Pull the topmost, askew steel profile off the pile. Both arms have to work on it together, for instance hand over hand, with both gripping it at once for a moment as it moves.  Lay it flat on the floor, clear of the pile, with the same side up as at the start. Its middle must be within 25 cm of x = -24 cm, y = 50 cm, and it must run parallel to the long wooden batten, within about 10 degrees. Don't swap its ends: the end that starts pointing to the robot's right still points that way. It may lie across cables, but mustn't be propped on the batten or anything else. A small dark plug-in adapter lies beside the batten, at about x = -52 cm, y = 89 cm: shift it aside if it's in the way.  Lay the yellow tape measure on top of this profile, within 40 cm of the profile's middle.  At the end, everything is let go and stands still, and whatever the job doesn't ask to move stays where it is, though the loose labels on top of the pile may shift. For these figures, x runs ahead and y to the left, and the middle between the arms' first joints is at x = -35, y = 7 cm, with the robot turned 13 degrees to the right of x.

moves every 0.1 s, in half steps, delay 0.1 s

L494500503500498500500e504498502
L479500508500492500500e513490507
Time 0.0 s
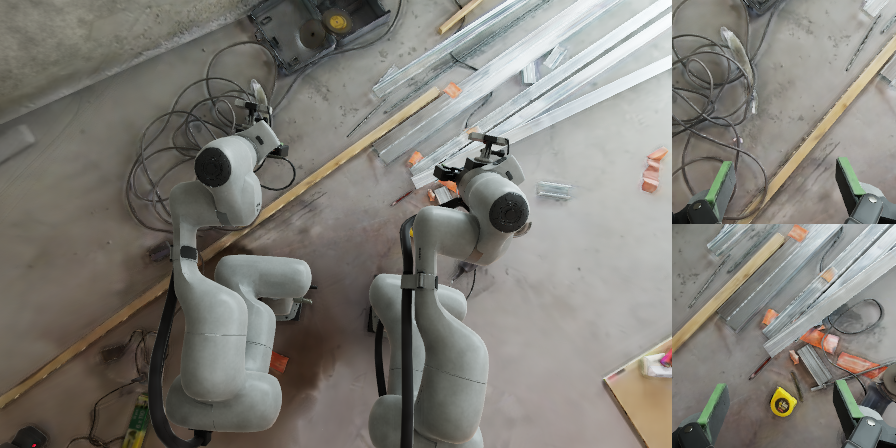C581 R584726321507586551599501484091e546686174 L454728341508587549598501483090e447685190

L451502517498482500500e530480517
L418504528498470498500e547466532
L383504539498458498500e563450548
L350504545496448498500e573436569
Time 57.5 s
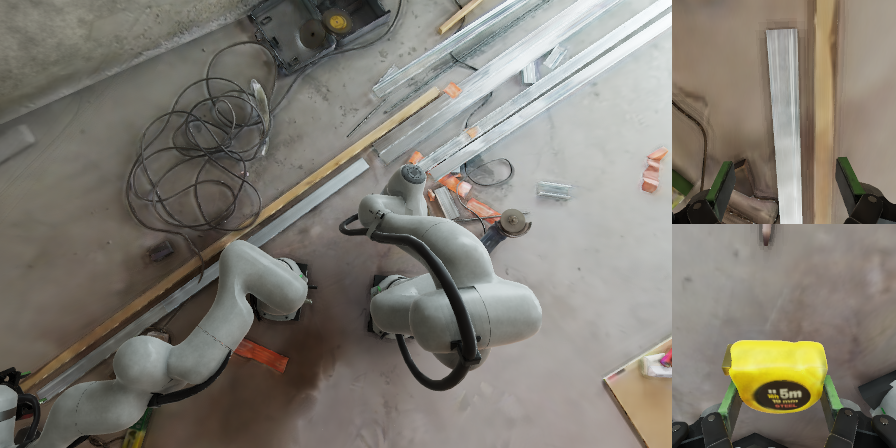C581 R536807300482596480570498429071e562658233 L271787167491599494441500580090e394721197

R399502520504510502490
R401504520502508502490
R401504520502508502490
R399506520502508500490
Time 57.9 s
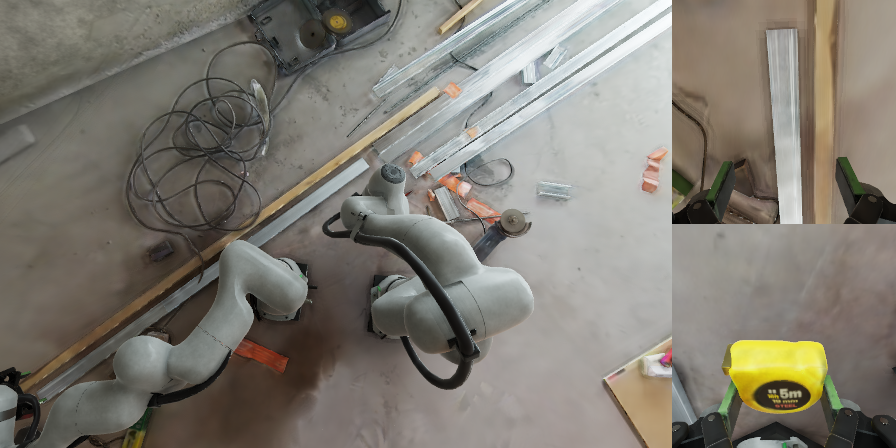C581 R522806301481596481568499427071e559658236 L271787167491599494441500580090e394721197

R399506520504510500490
R397508518504510500490
R397508516502510502490
R397508514502508502490
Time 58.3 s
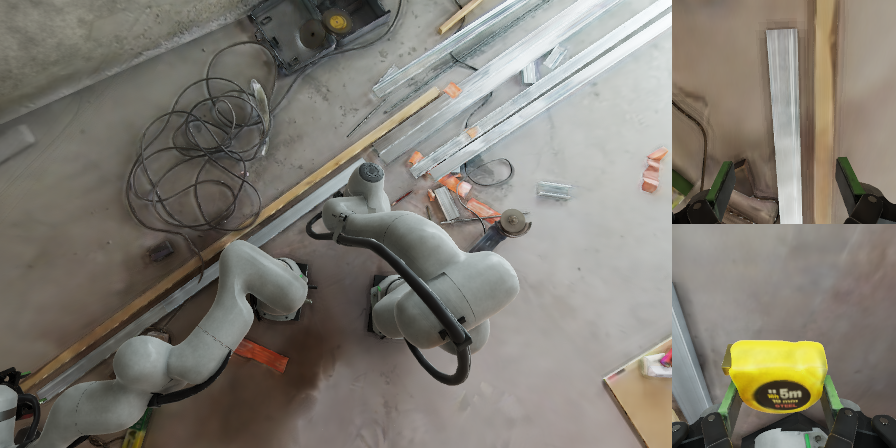C581 R508806302482597481567498426071e554658241 L271787167491599494441500580090e394721197

R397508514502508502490
R395508514502510502490
R395510512502510502490
R394510510502510502490
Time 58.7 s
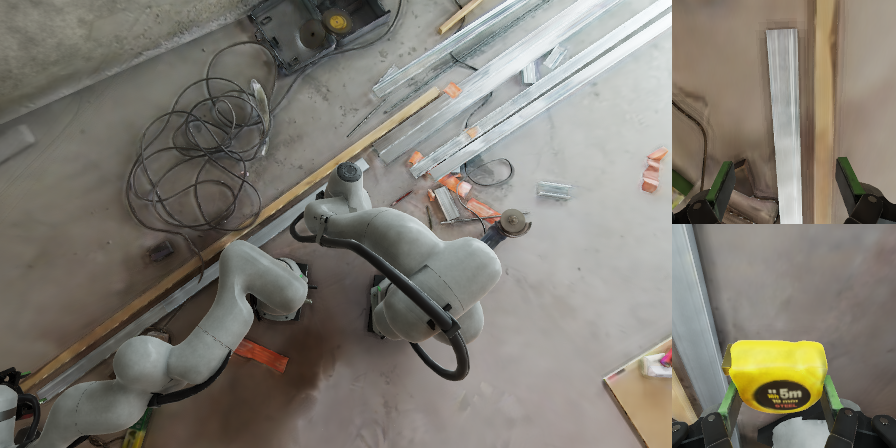C581 R491806302482597482566498425071e548659246 L271787167491599494441500580090e394721197

R394510510502510504490
R394510508502510504490
R392510508502510504490
R392510508502510504490
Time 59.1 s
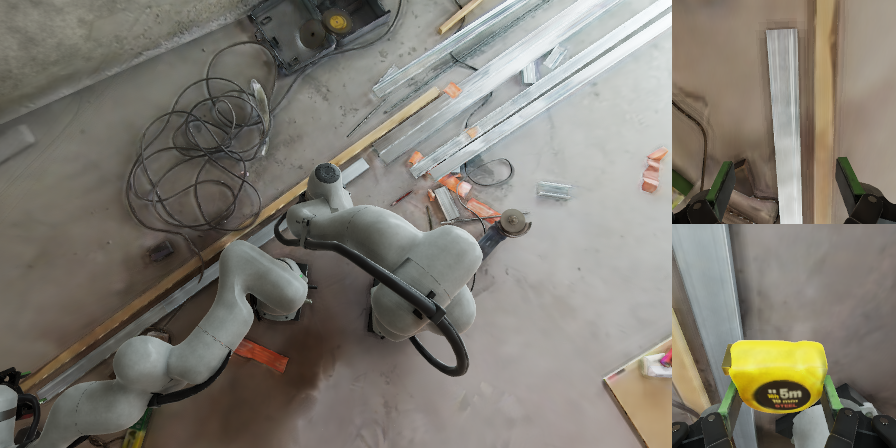C581 R479806302482597482564498424071e542661250 L271787167491599494441500580090e394721197

R392510508502510504490
R394518508502510504490
R400526510502508502490
R412530509502508502490
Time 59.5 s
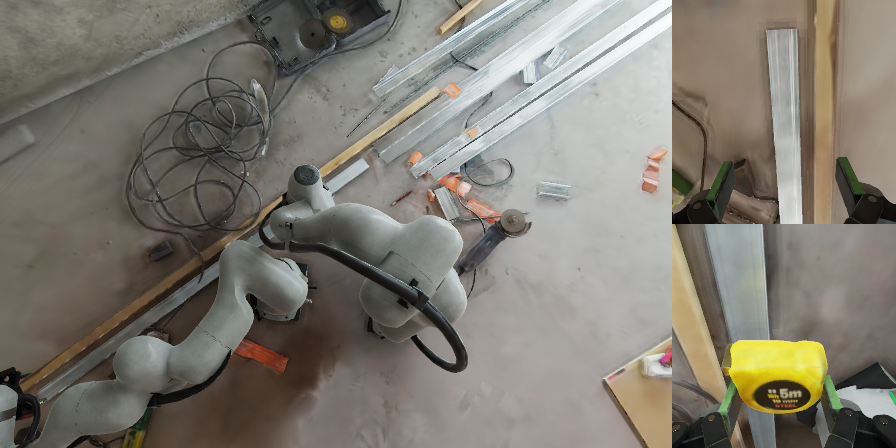C581 R464807301481597483562499422071e536663254 L271787167491599494441500580090e394721197

R429528511502506502490
R451534513502506502490
R467536513
R479536512
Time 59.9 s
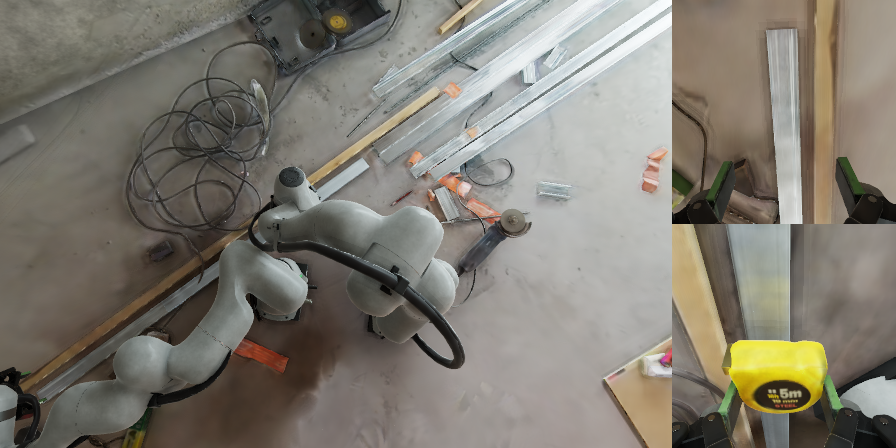C581 R455811301481597483561498421071e530666258 L271787167491599494441500580090e394721197

R483532510
R483526508
R485516508
R487514507502504504490
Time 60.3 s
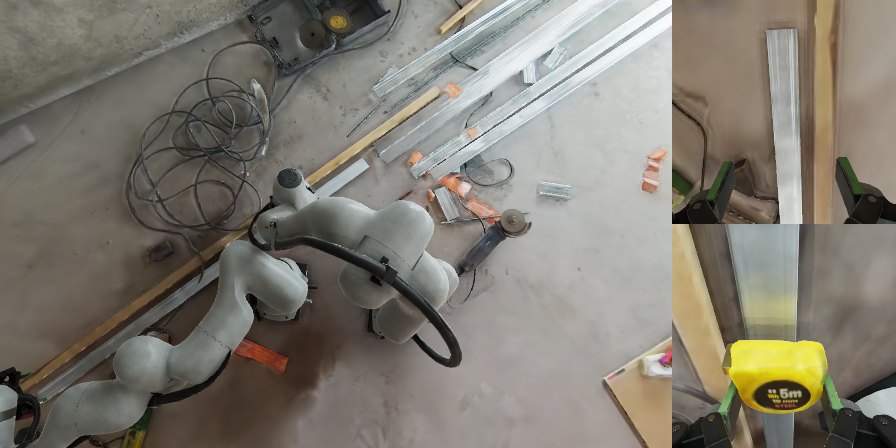C581 R454816302481597483561498421071e526669261 L271787167491599494441500580090e394721197

R489516507502504504490
R488518505502504504490
R488518505502504504490
R488512505503504506490
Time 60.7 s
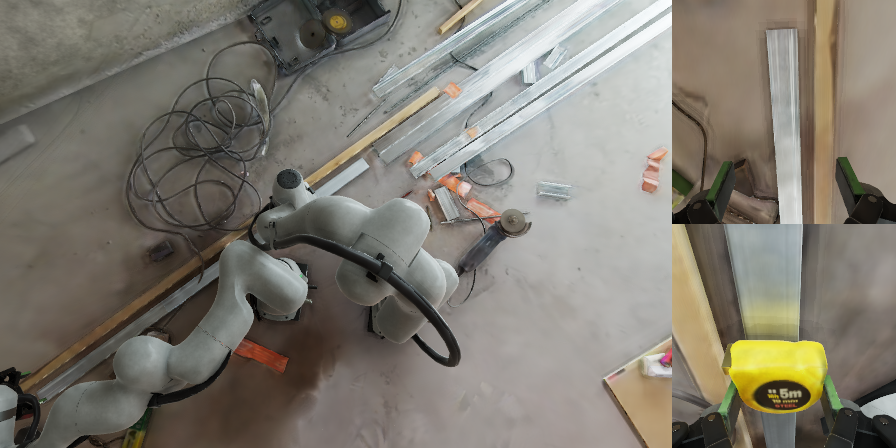C581 R454818302482597483561497420071e525670263 L271787167491599494441500580090e394721197

R488506505503504506490
R488502505503504506490
R490502505503502506490
R490502505503504506490
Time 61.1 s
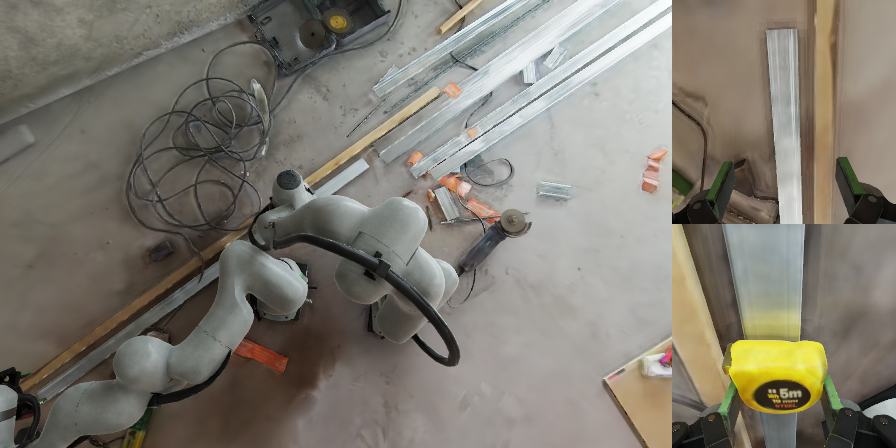C581 R453819302482597483560498420071e524670263 L271787167491599494441500580090e394721197

R492502505
R498502504
hold
R504500502
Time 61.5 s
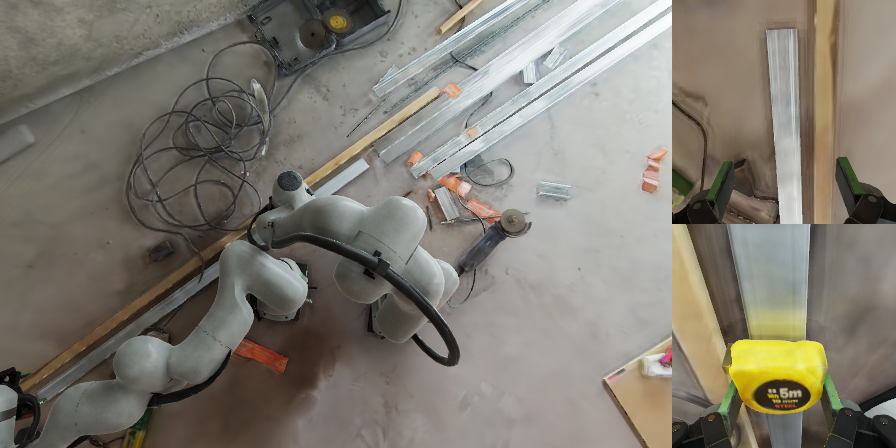C581 R452819302479597484559500419071e524671264 L271787167491599494441500580090e394721197

hold
hold
hold
hold
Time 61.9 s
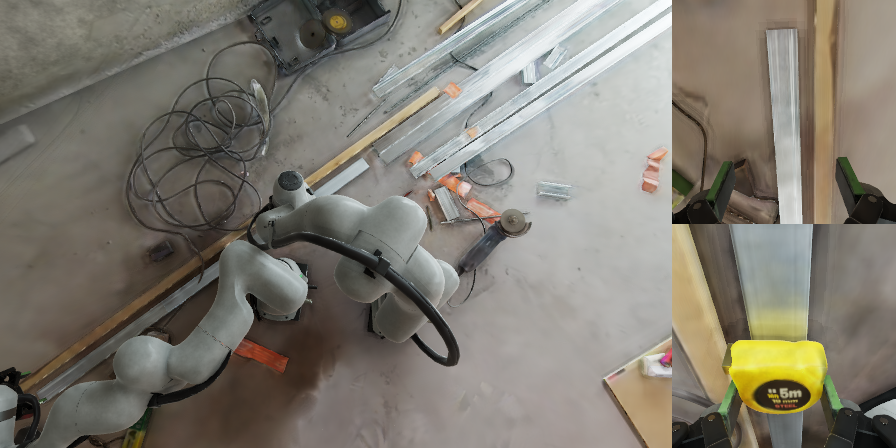C581 R452819303479596485559500419071e524671264 L271787167491599494441500580090e394721197

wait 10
R504500500500500498521
R502500500500498498521
R502500500500498498521
R498498500500498500511
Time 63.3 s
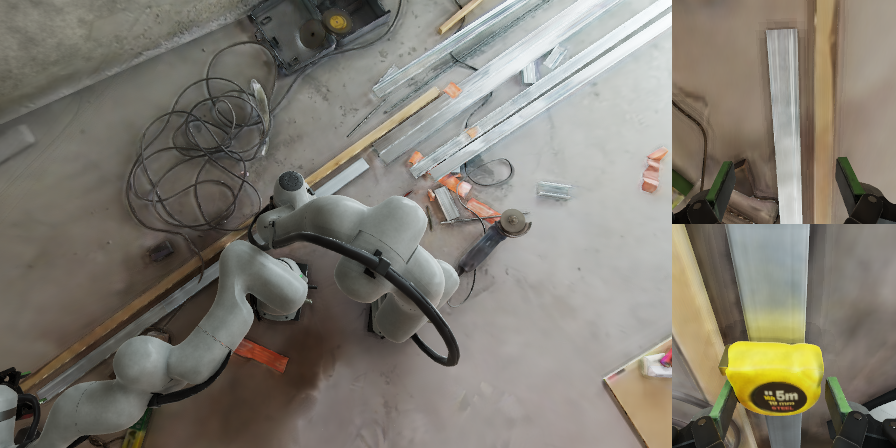C581 R453819302479597484559500419085e524671264 L271787167491599494441500580090e394721197

R494496503
R494496503
R494496503
R494496503
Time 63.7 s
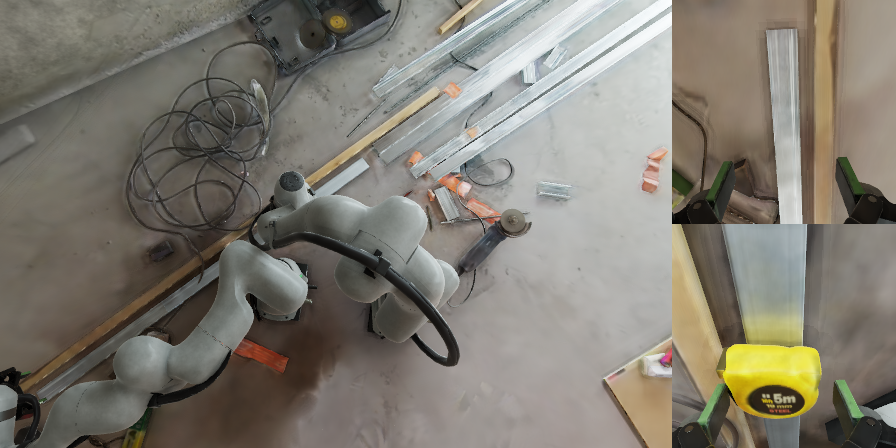C581 R453819302479597484560500420091e524671264 L271787167491599494441500580090e394721197

R494496503
R494496501
R496498500
hold
R500484496
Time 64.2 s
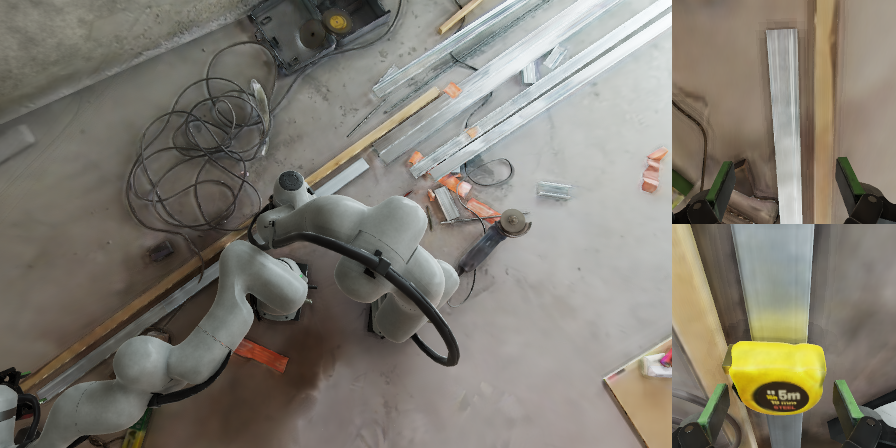C581 R453819303479597485560501420091e525670264 L271787167491599494441500580090e394721197

R500470496
R502446496
R504426496
R510412499
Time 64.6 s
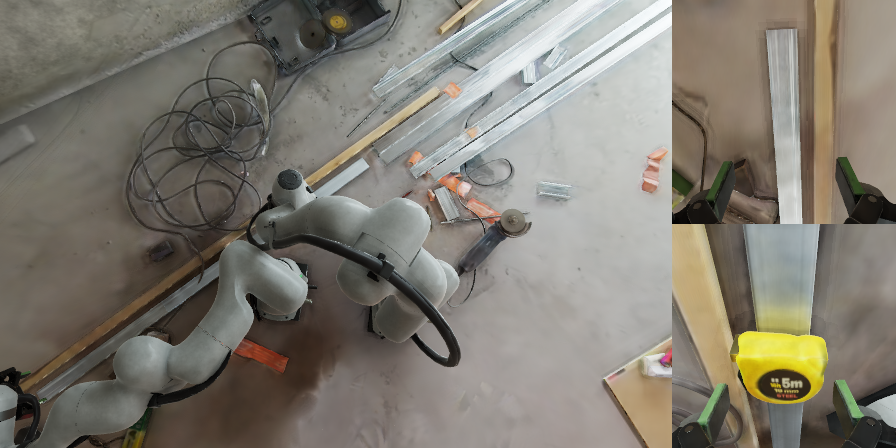C581 R452814303479596485561501421091e527668261 L271787167491599494441499580090e394721197

R514406499498506498500
R522404500498506496500
R528408501498506496500
R532410503498504496500
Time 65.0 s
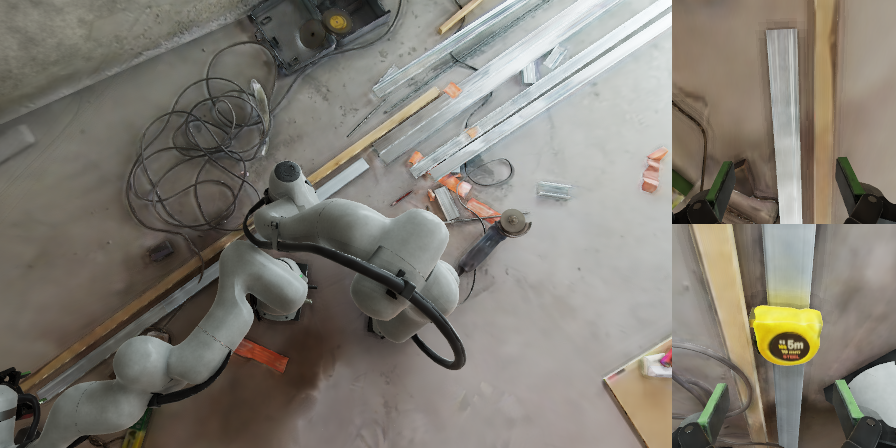C581 R452802305478596485561501421091e533664255 L271787167491599494441499580090e394721197

R534412503498504496500
R528440499498504498500
R520466496498506498500
R515490492498506496500
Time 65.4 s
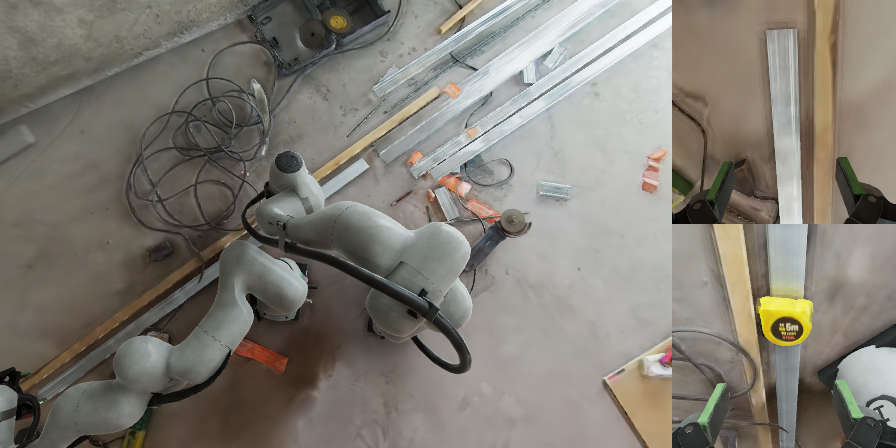C581 R455789307478596485561502421091e540661249 L271787167491599494441499580090e394721197

R513504491496504496500
R511506491496504496500
R509506493496504496500
R506504495
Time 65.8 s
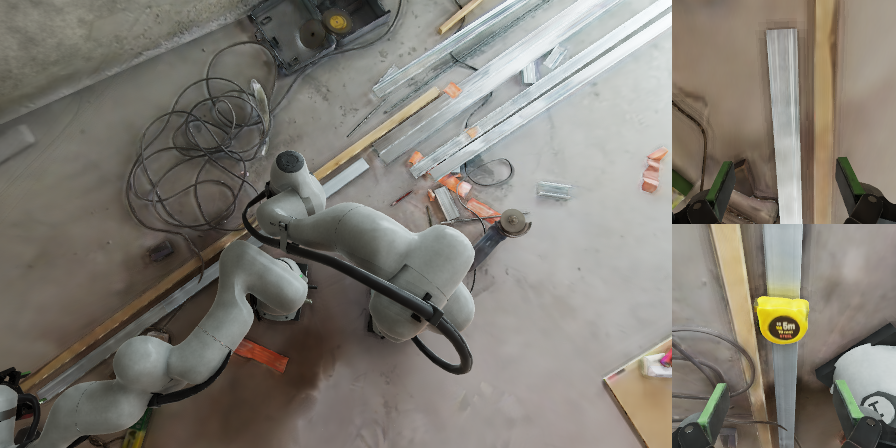C581 R456789306479596484561500420091e541661248 L271788167491599494441499580090e394721197

hold
hold
hold
hold
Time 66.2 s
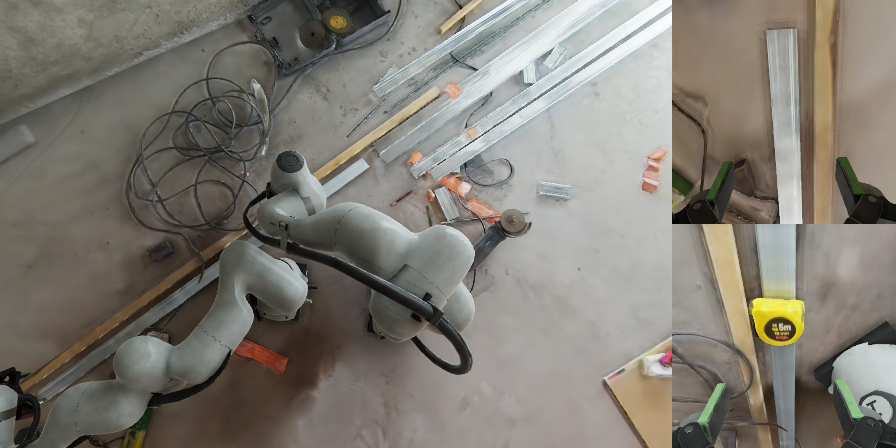C581 R456789305479596484560499420091e541661248 L271788167491599494441499580090e394721197

hold
hold
hold
hold
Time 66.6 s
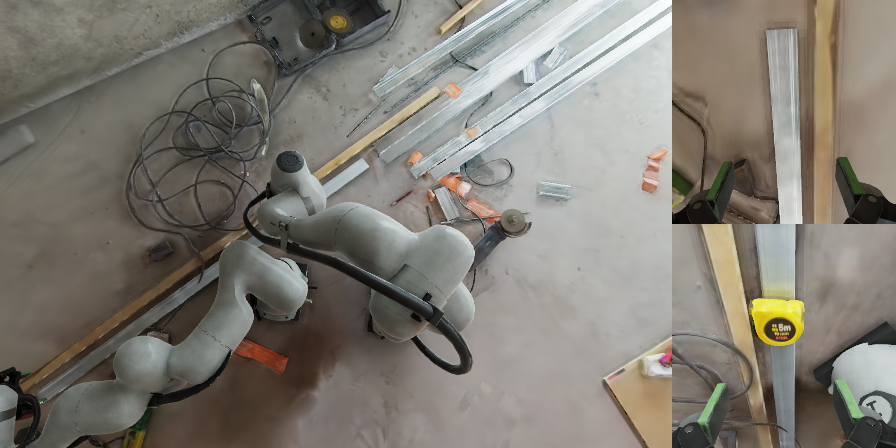C581 R456789305479597484560499420091e541661248 L271788167491599494441499580090e394721197

hold
hold
hold
hold
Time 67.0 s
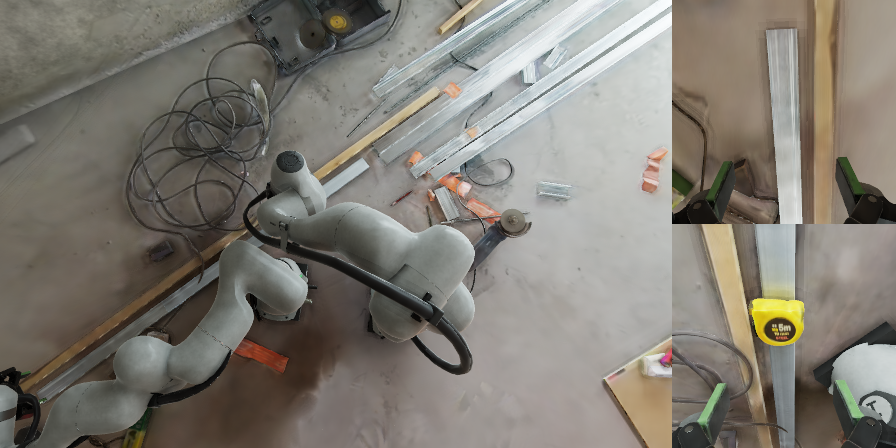C581 R456789305479597484560499420091e541661248 L271788167491599494441499580090e394721197

hold
hold
hold
hold
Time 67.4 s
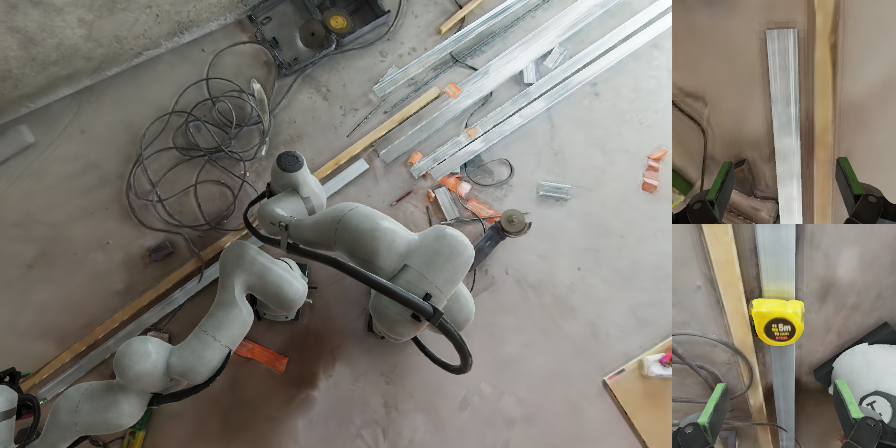C581 R456789305479597484560499420091e541661248 L271788167491599494441499580090e394721197

done
